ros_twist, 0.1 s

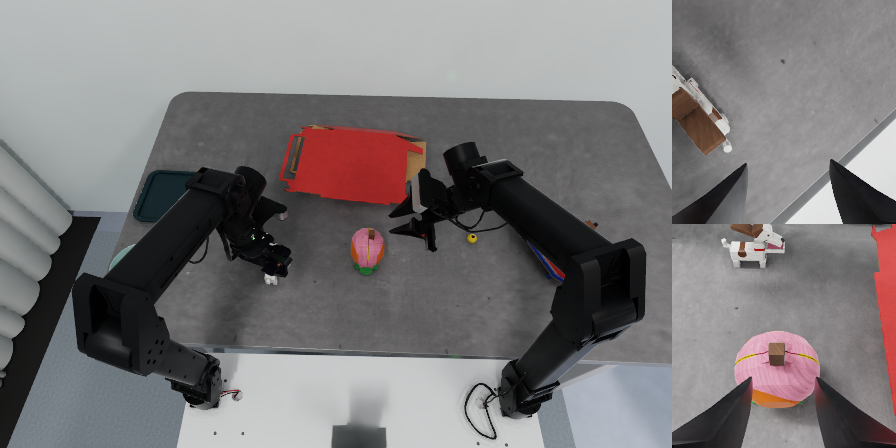R 315 -71 155, 2 76 -65, 100 -2 0, 35. L 218 174 128, -10 -33 -94, -55 -77 33, 47. Camera -137 34 872, 53 2 -85, 3 -100 -1

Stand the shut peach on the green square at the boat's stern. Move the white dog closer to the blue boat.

right_twist: {linear: {x: -0.001, y: -0.003, z: -0.005}, angular: {x: 0.04, y: 0.01, z: -0.02}}
right_gripper: {position: 0.036}
left_twist: {linear: {x: -0.009, y: 0.046, z: -0.014}, angular: {x: 0.33, y: 0.03, z: 0.59}}
left_gripper: {position: 0.049}
